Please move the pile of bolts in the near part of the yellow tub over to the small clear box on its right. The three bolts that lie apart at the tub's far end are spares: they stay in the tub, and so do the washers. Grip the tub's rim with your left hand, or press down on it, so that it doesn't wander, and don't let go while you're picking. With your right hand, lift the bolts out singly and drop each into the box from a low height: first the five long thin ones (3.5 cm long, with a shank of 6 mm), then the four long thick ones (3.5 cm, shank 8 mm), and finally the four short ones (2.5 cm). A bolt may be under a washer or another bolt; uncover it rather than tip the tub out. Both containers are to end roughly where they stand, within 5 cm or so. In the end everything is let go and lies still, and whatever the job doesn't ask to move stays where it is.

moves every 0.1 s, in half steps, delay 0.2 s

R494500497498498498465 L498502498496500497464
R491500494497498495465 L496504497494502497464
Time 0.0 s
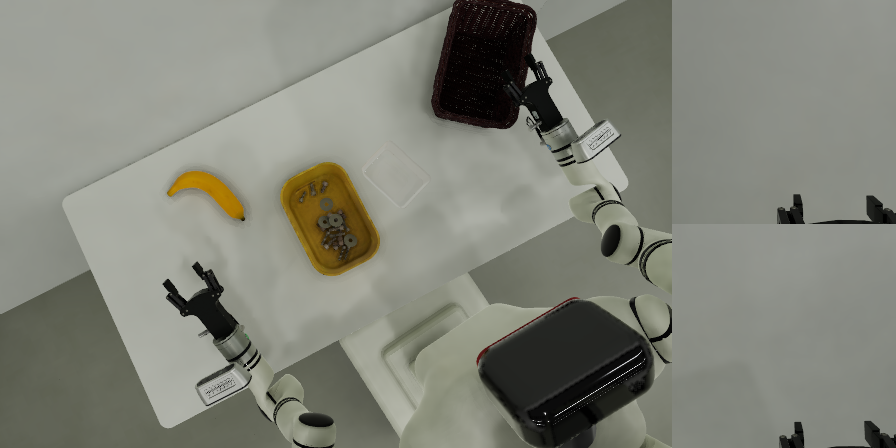C583 R588704355443478580579514560060e622679260 L425696249448465578585480548060e490678182

R478502486494496487478 L498516491485504491477
R469502480491492482494 L494520487478506488494
R459500470488490475500 L494528479468504484500
R450502464485488469500 L494534479463508479500
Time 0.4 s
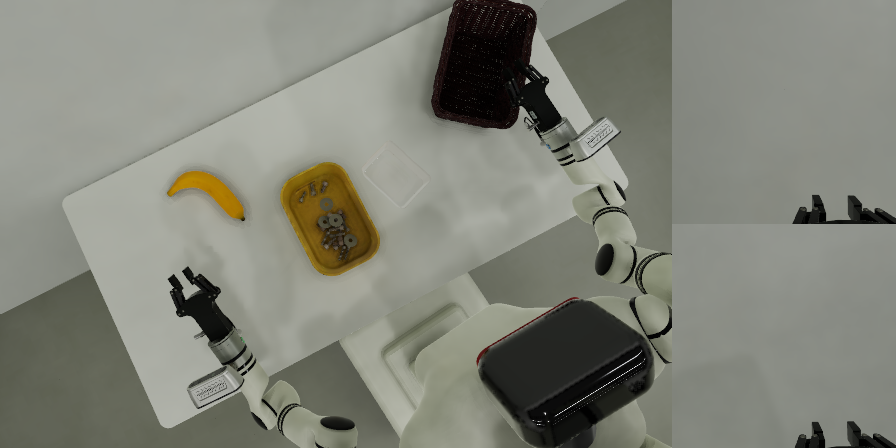C583 R583703353439486578577511563026e621681250 L424697248450474583586480546025e500680177

R445504459484486465500e532492427 L495534473459508478500
R447506458482486464500e559484444 L497536475455508479500
R452510452483484462500 L506534481455510481500
R452510452485484461500 L510534479455510481500e470466399
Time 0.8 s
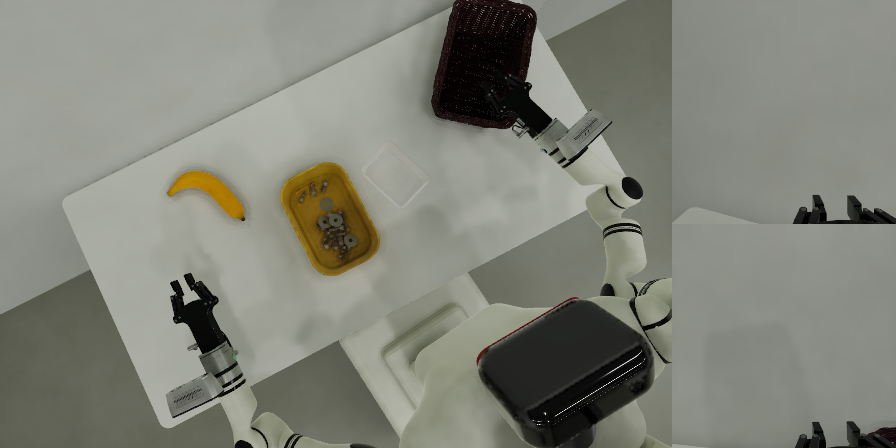C583 R570704345430511571571504570026e625680238 L424703247456507589586476545025e507679165

R450512450487484461500 L515532483455512481500e447454392
R450512450489482461500e565474534 L516532479454512483500
R451514448487480461500e530490544 L525528488454514483500
R451512448489478459500 L535526496454516483500
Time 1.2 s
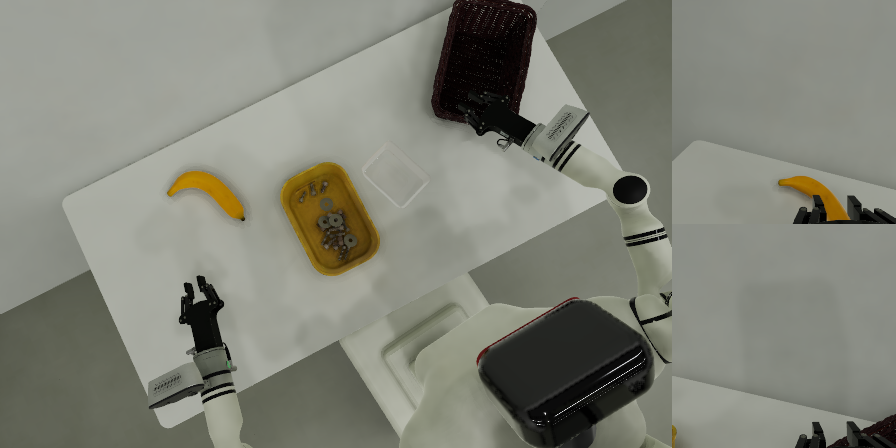C583 R558708333429542557562498579026e635677239 L430711245470545584585473545025e497671149

R449516444487480463500 L540524503456516486500
R447514443486482465500 L547524509456516484500
R446518439484482466500 L557524513459518482500
R446518439484480466500e450498596 L562520518459518480500
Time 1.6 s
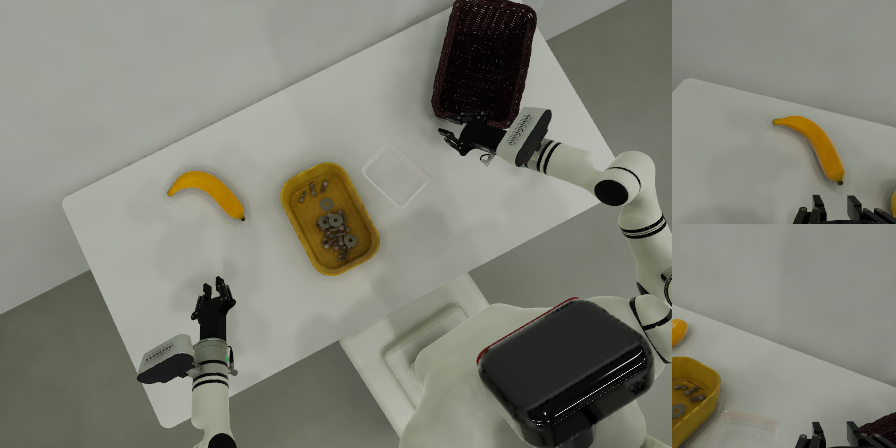C583 R549712321438566541550493586026e632677252 L440717245487573567585473546025e481664149

R449522436484480466500e441490599 L571522523459516478500
R453524436486480465500 L572520528461516481500
R454528432484480465500 L582520531461518481500
R452530428484480466500 L589518535461516479500
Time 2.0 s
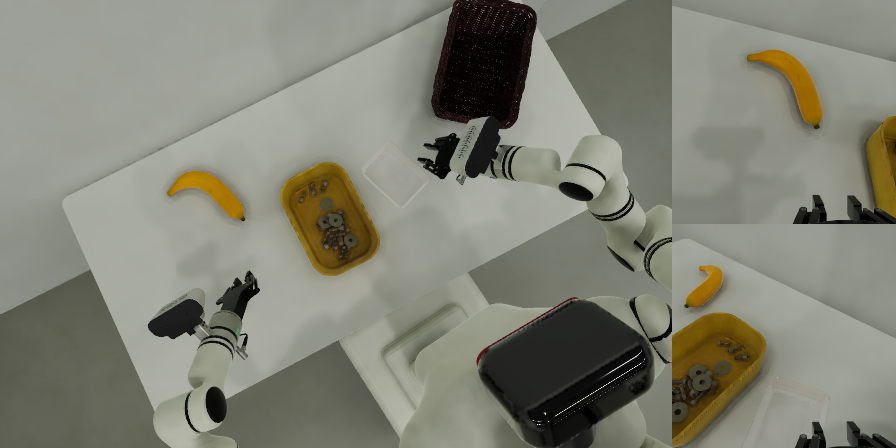C583 R539718307453585524537494593026e618676268 L456723248507590542584472546025e467660165

R459528435485482471500e421470554 L589512537465514479500
R464526442486484475500e434466547 L583510536471514482500
R475520459491488480500 L568508529478510486500e511498594
R480516464493490484500 L558508525482508488500e517500574
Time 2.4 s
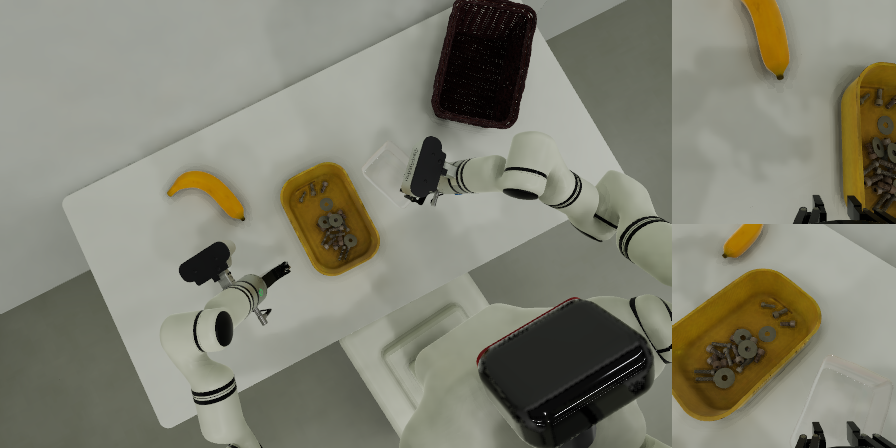C583 R532724294469595510526498597026e603672277 L472727254523596518584471546025e462658186

R487512473494494489500 L539506518489506492500
R491508482497496493500e485478524 L526502513495504495500
R496504491e498482522 L512502502
L506500501
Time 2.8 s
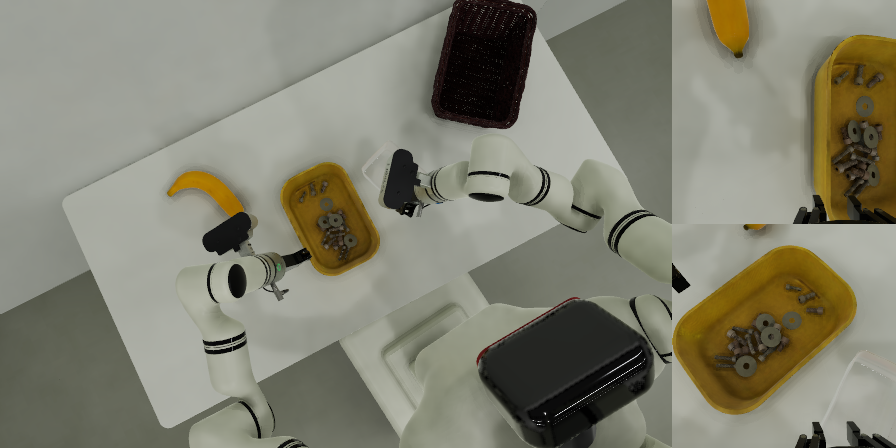C583 R530727289476597505522501598026e597669280 L479728257528595510584470545025e463658196

hold
hold
L506512499
L511526498
L517544497
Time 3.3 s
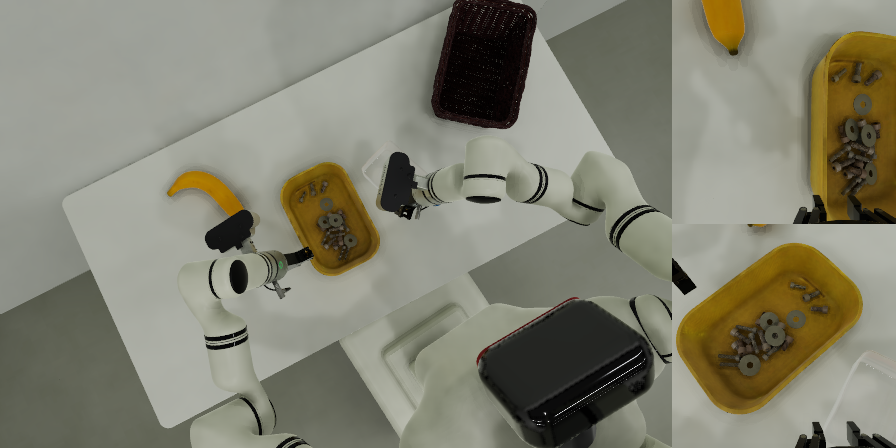C583 R530727290476597505522500598026e597667282 L480729257528595510584470545025e464658197

L519554497
L518550499
L514544501
L510530502
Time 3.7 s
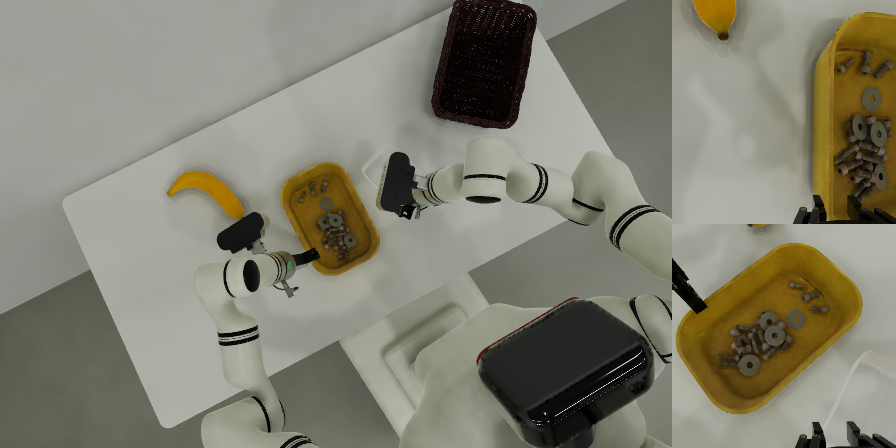C583 R530727290476597505522500598026e597667282 L483738257529595509584470545025e467661197

L508520501
L504510503500500500483
L500504500500500500483
L498500500500502502491
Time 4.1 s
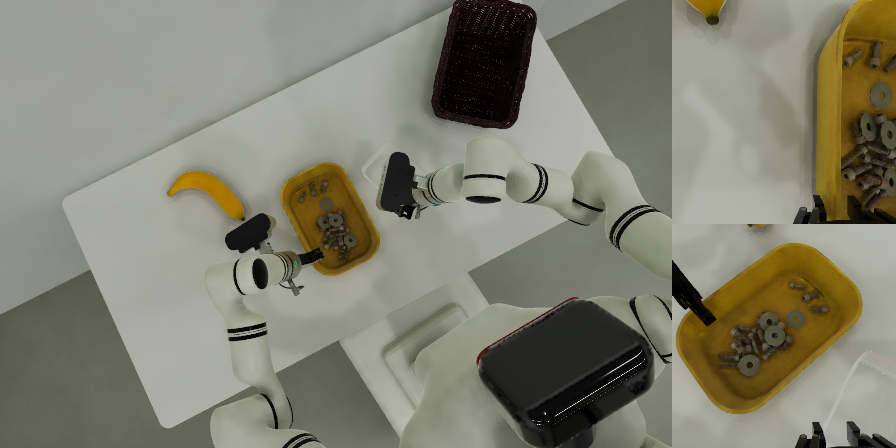C583 R530727290476597505522500598026e597667282 L484743257529595509584470545013e469663197

hold
hold
hold
hold
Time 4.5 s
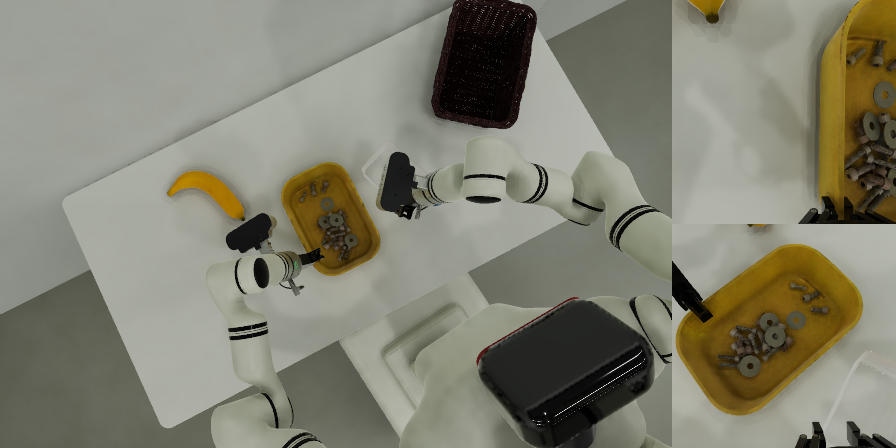C583 R530727290476597505522500598026e596667282 L484743257528596509585471545009e469663197

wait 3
R479504484502490500485
R457508468506482503485
R429510446507472505491
R416514438509466506500e449480501
R412524437511464508500e449476501
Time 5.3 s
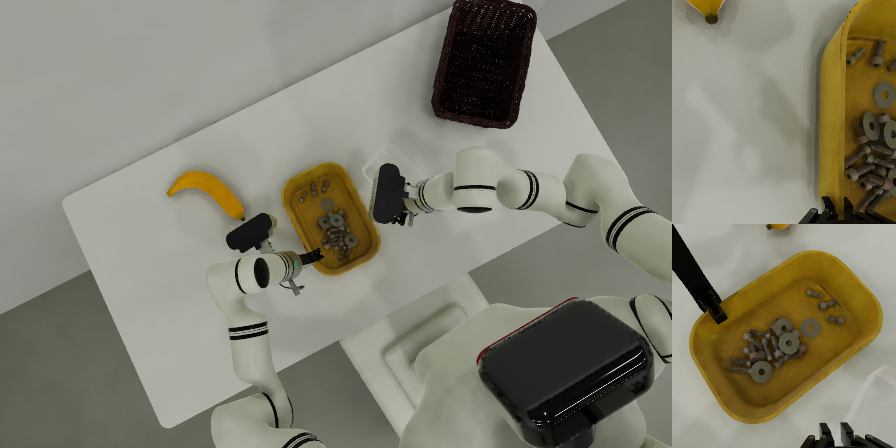C583 R522729284474596505510497599012e592666281 L484743257528596509585471545009e469663197

R417536446511462506500
R435554466507474503500
R452566483504488503500
R476554498e482488501
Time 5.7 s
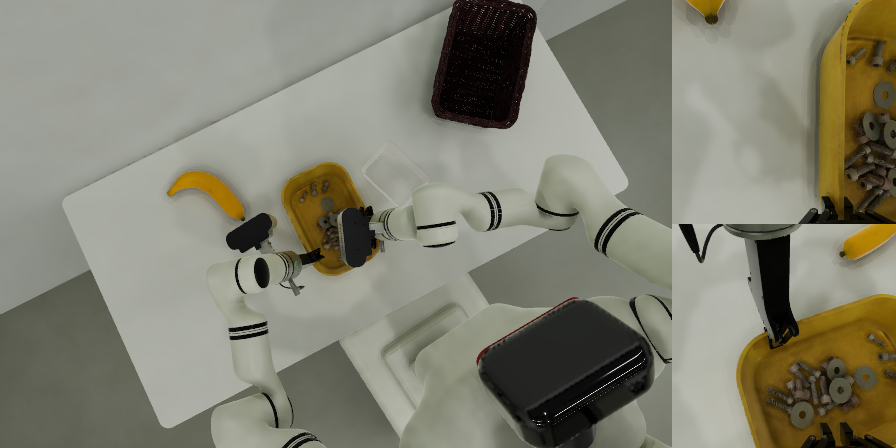C583 R504738273468595505485490598012e582663279 L484743257528596509585471545009e469663197

R488532498e488482512
R493512505
R498504502
hold
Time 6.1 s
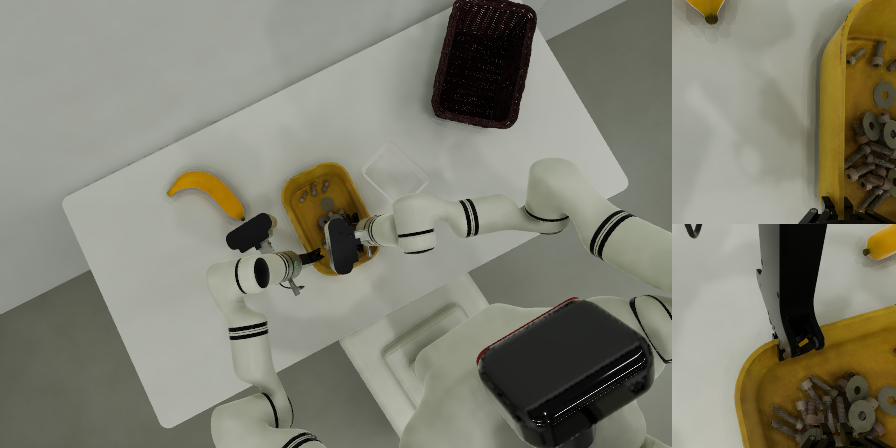C583 R502744273468595505484489598012e579662278 L484743257528596509585471545009e469663197

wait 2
R498504500
R496510499
R496514501
R496514501e492484513
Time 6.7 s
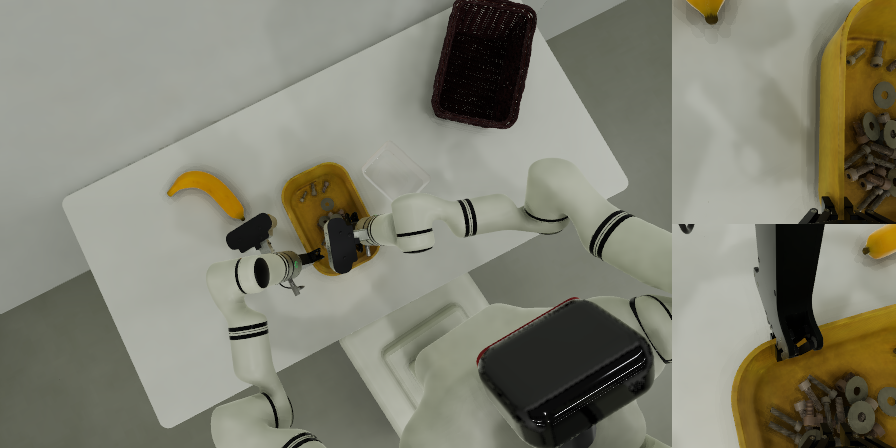C583 R501745273468595505484490598012e578662278 L484743257528596509585471545009e469663197

R496514501e491480517
R495506507
R497506504
R498508502
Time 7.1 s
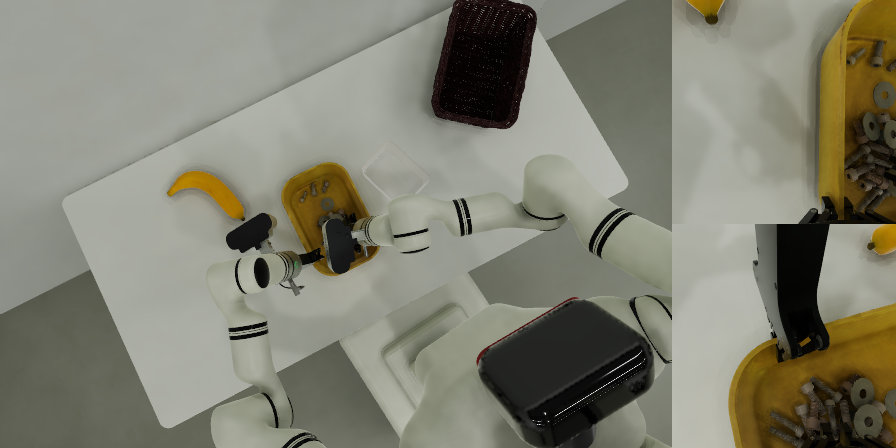C583 R500748273468595505484490598012e577660279 L484743257528596509585471545009e469663197

R498508500e492486509
R500506502e492482513
R500500500
R500500500
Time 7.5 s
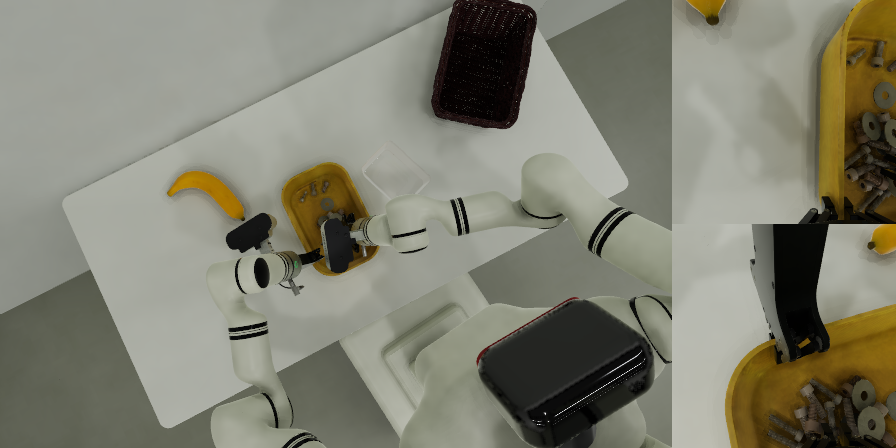C583 R499749273468595505484490598010e576658279 L484743257528596509585471545009e469663197

hold
hold
R500504500500500500490
R500506500500500500490
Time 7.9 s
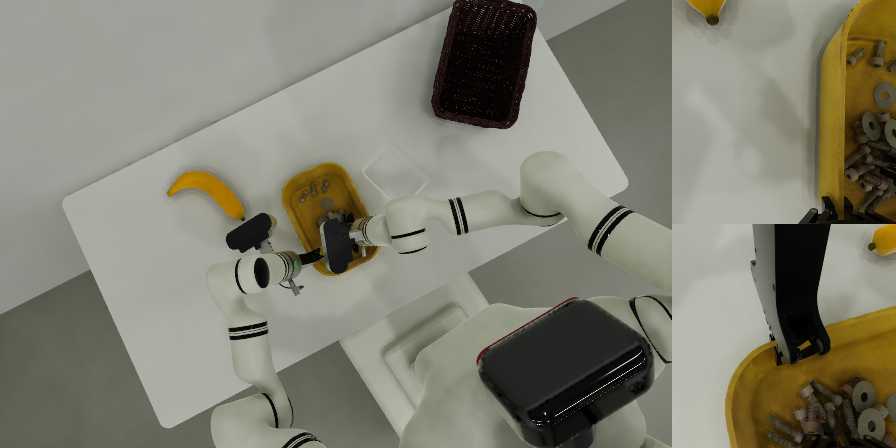C583 R499749273468595505484490598007e575657280 L484743257528596509585471545009e469663197

hold
R502502502
R504502501
R504502501
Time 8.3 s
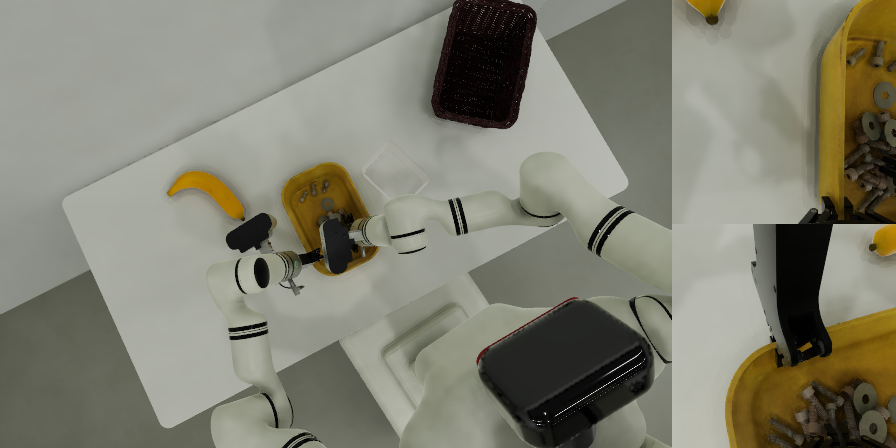C583 R499749273468594505484490598005e575657280 L484743257528596509585471545009e469663197

R504502503
R504502503
R504502501
R504502501
R506494501
R508486499
R514466501
R520450502
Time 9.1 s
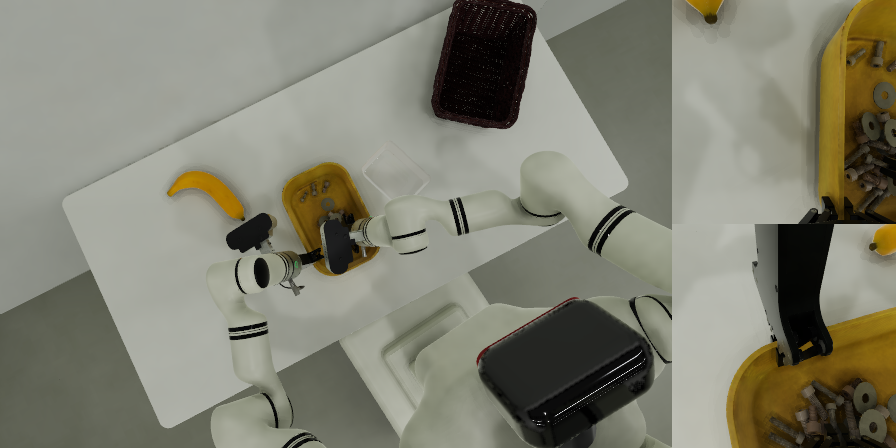C583 R500748272468595505484490598005e576656281 L484743257528596509585471545009e469663197

R527442507e522468545
R533438506e526464548
R529454507
R517472505
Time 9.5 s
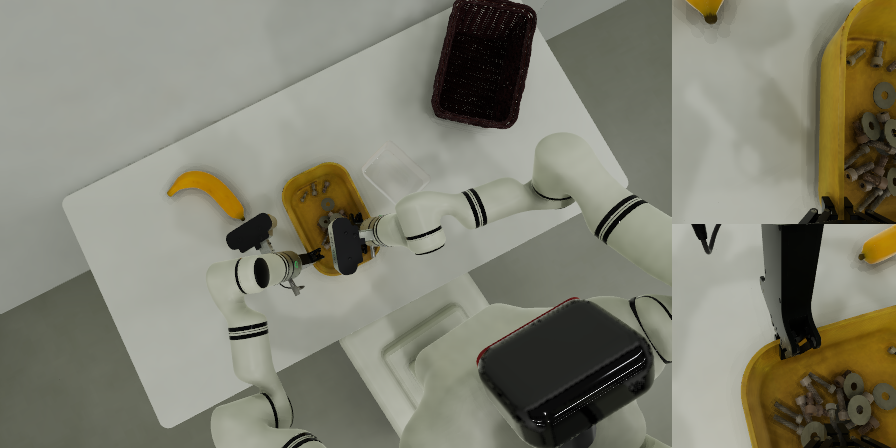C583 R506736272468595505484490598005e580653288 L484743257528596509585471545009e469663197

R509488504
R502494502
hold
hold
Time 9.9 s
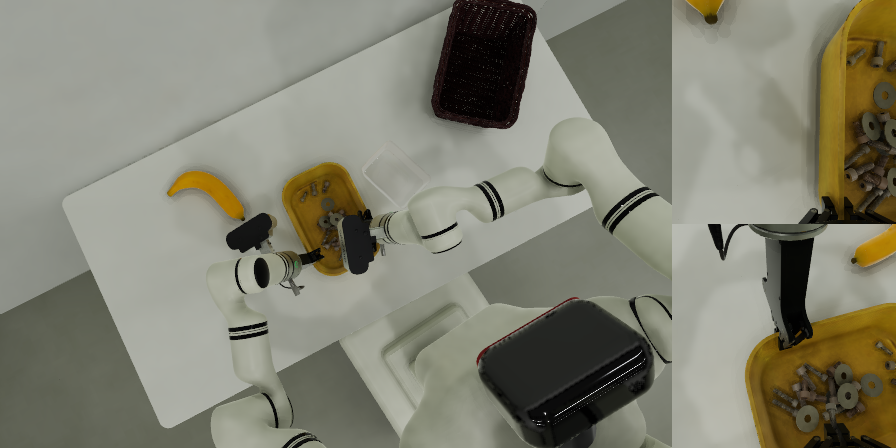C583 R508733273468595505484490598005e582650291 L484743257528596509585471545009e469663197

hold
R508498512
R516498523498502500496
R532496547496506499496
R543494563494508499496
R556494580494510497496
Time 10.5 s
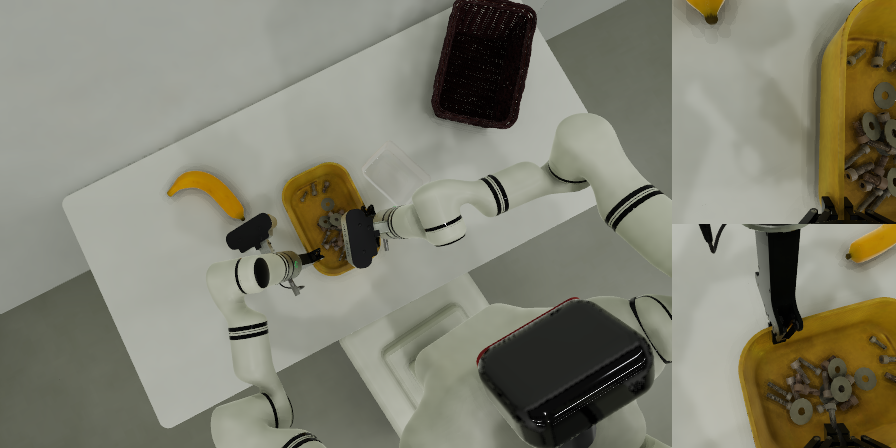C583 R512732279468595504485491599005e588649294 L484743257528596509585471545009e469663197

R559492586493510497496
R563492589493510497496
R562494591493512497496e564494516
R558520582493512497496e550510503
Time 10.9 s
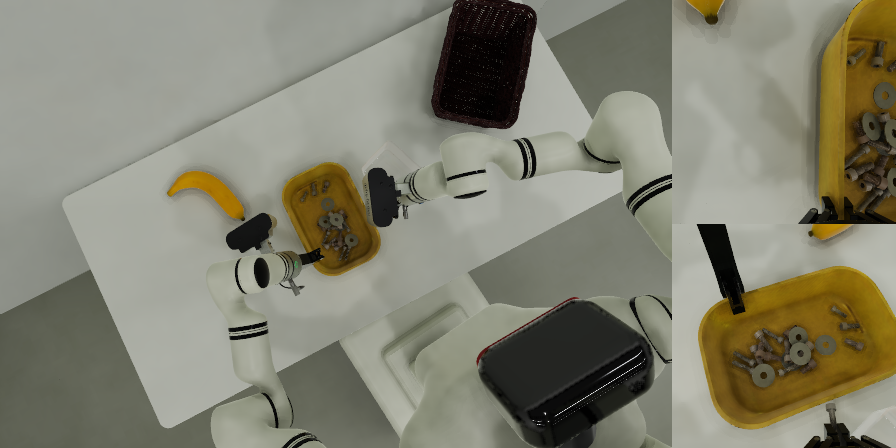C583 R523731294471596501489496599005e598647298 L484743257528596509585471545009e469663197

R554544571493512497496
R533566539496508499496
R512576514
R503560494
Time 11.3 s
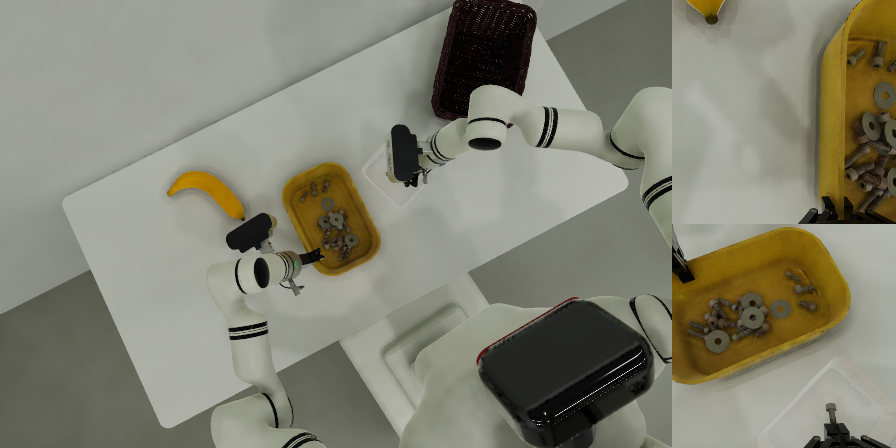C583 R532738309472596500496499600005e605649299 L484743257528596509585471545009e469663197

R503536496
R500516500500500500514
R502508498498500498509
R500502500500500500506
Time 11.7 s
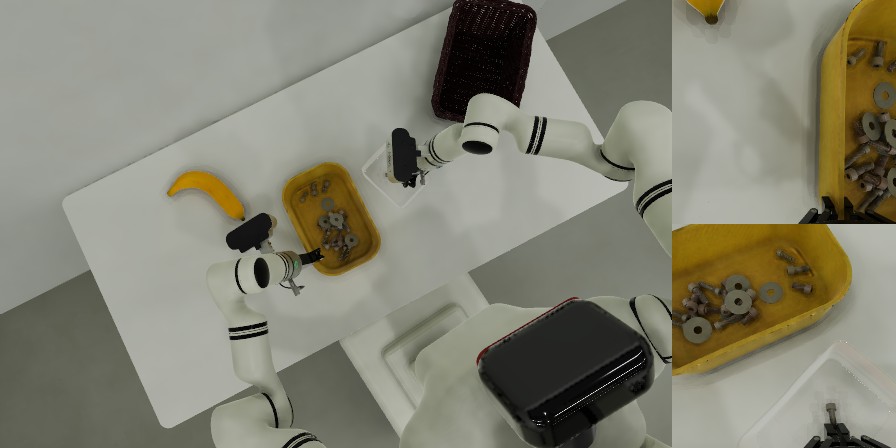C583 R533746308472596499496500600007e605653296 L484743257528596509585471545009e469663197

hold
hold
hold
hold
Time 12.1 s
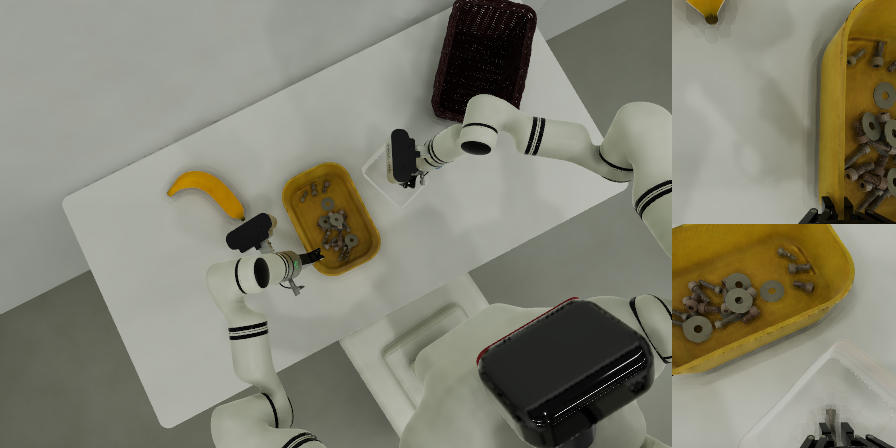C583 R532747308472596499496500600014e605653296 L484743257528596509585471545009e469663197

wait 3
R500474500500500500510
R500446500500500500510
R485426483500518502507
R474420465502538502500
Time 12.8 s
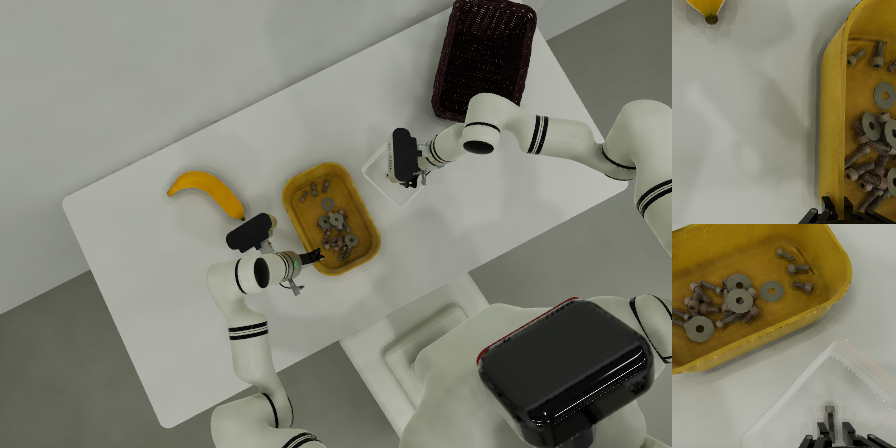C583 R533742308472596499497500600022e605652297 L484743257528596509585471545009e469663197

R458448439504544503495
R448480427506550503494
R445496412504550503500
R443498412504550503500e411548441
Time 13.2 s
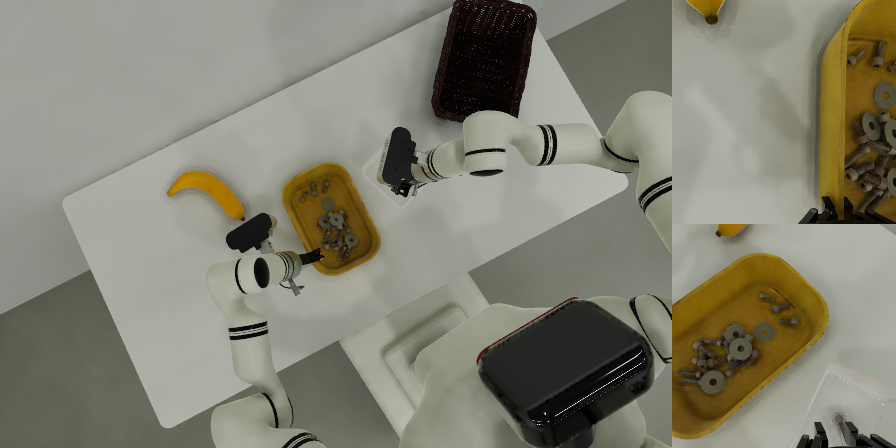C583 R524731296473595512539500592019e597652295 L484743257528596509585471545009e469663197

R445498414504550503500e404540427
R443498410503552505500
R443514422504554503500
R444532429504552503500
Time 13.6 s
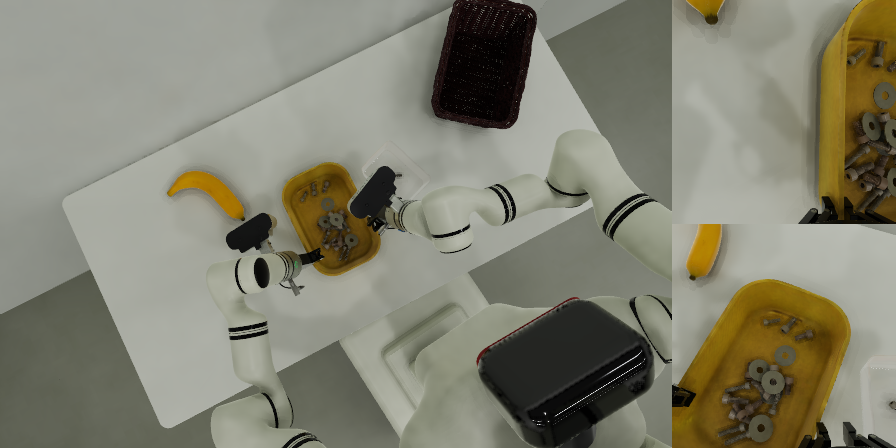C583 R515731281477594524570499571018e581657284 L484743257528596509585471545009e469663197

R460554464502532500500e426458462
R470566498502508498500e450456485
R486550520
R492528513
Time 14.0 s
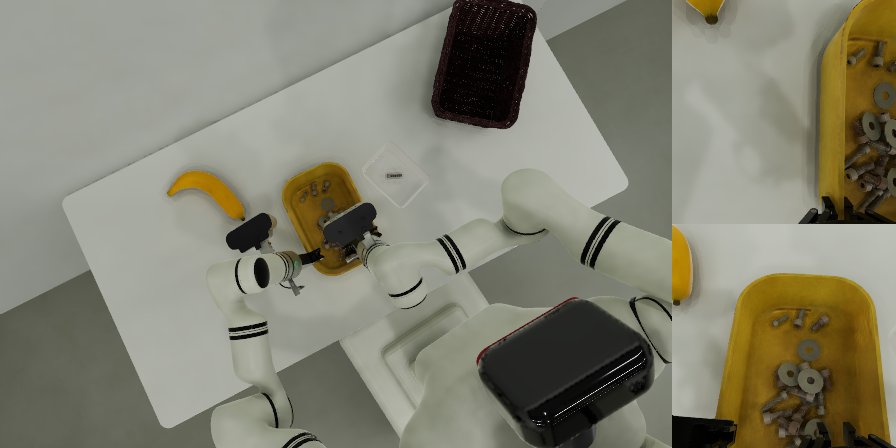C583 R506742273483594530587499550018e567655273 L484743257528596509585471545009e469663197

R498514502
R498504498
hold
hold
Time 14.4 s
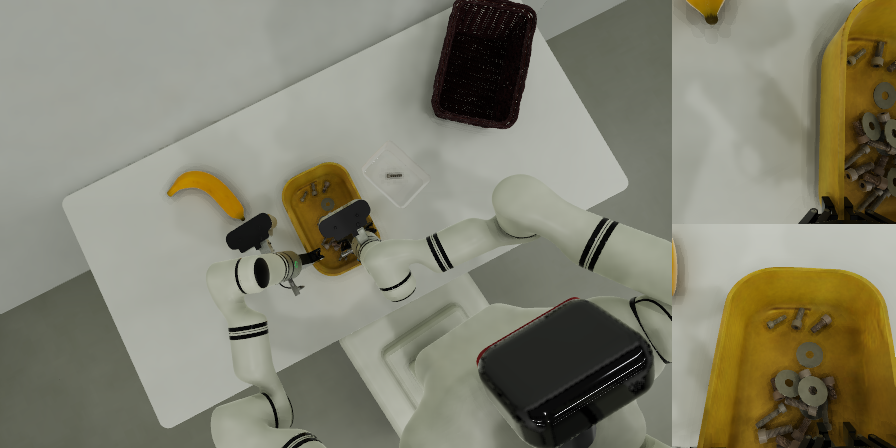C583 R505746275483594530587499550018e564652272 L484743257528596509585471545009e469663197

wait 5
R500506498
R500510498
R500512500
R497512504
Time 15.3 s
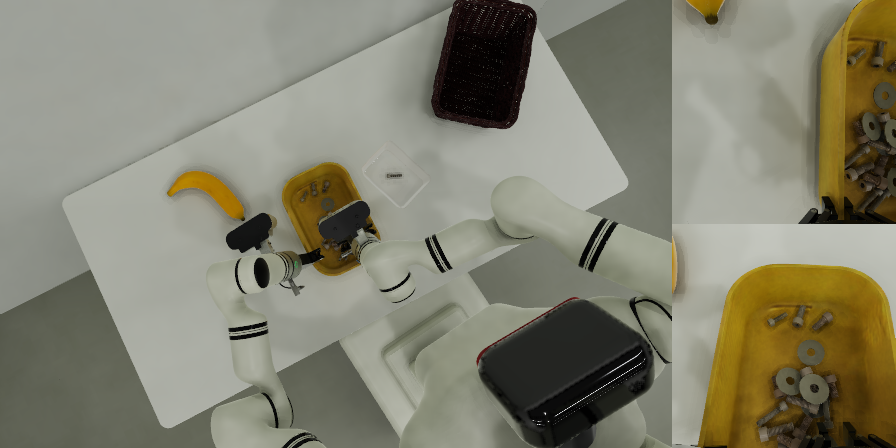C583 R505747274484594530587499550018e563651272 L484743257528596509585471545009e469663197

R497512506
R497510504
R497508504
R498508502
